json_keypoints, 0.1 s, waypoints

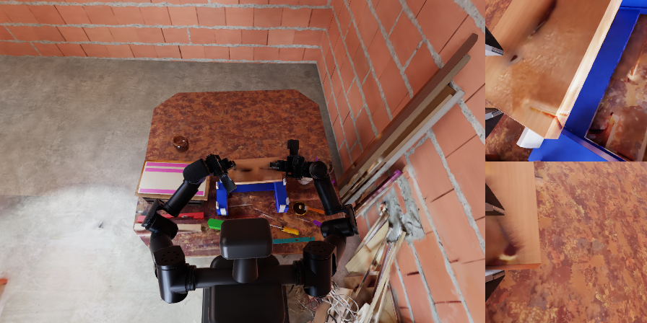R 543 -185 158, 49 33 -81, 5 -93 -36, 58. L 543 65 155, 41 -22 -88, -33 87 -37, 55. Camera -90 4 1328, 49 -1 -87, -4 -100 -1
{"right": {"points": [484.5, -224.7, 254.3, 541.6, -148.7, 171.4, 545.2, -221.2, 143.7]}, "left": {"points": [493.5, 91.6, 261.2, 530.8, 97.7, 141.2, 555.7, 32.2, 169.4]}}

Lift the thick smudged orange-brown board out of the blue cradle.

{"right": {"points": [498.5, -220.9, 257.5, 553.0, -141.2, 176.7, 559.8, -211.4, 147.9]}, "left": {"points": [507.1, 82.5, 265.5, 544.6, 86.3, 145.7, 569.5, 22.4, 174.5]}}
